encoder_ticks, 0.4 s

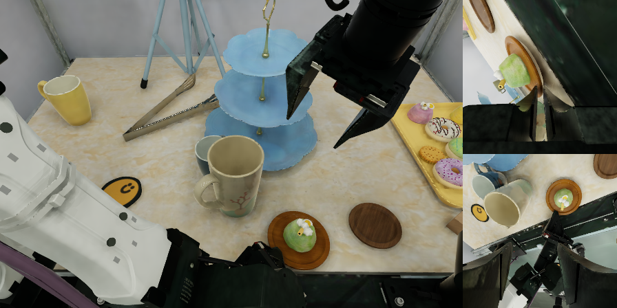R joints 59 78 91 -90 11 94, 140 -84 247, 25 10 -96, -57 -79 -23, 62. L joints -99 98 36 11 -32 60, 65 -46 23, 43 -62 -66, -35 56 -75, 8. Camera -126 15 477, 68 2 -74, 1 -100 -2
2715,2941,3081,1028,2172,3115,62,927,3165,2453,2179,1687,2734,8

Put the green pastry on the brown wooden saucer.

2715,2941,3081,1028,2172,3115,62,932,3166,2450,2174,1689,2726,0
